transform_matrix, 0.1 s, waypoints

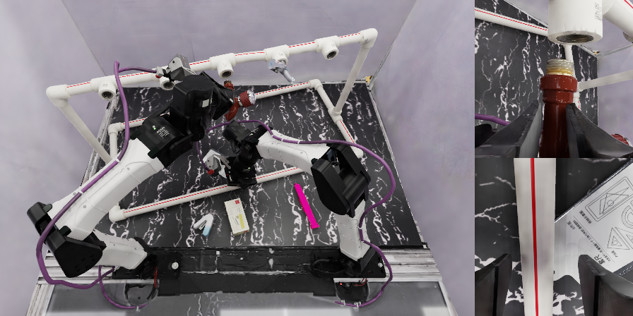R 273 17 34, -11 38 -92, 96 26 -1, 51. L 360 56 362, 95 -18 -26, 7 -69 72, 20. Camera -121 22 852, 51 1 -86, 0 -100 -1
right matrix: -0.240 0.964 -0.110 0.273 0.887 0.264 0.379 0.017 0.395 -0.006 -0.919 0.034; gripper: 0.051
left matrix: 0.314 0.068 0.947 0.360 0.702 -0.688 -0.183 0.056 0.639 0.722 -0.264 0.362; gripper: 0.020

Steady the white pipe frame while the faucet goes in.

right matrix: -0.238 0.966 -0.104 0.268 0.898 0.259 0.355 0.015 0.370 -0.009 -0.929 0.024; gripper: 0.052
left matrix: 0.292 0.043 0.955 0.360 0.728 -0.657 -0.193 0.052 0.620 0.752 -0.224 0.375; gripper: 0.000
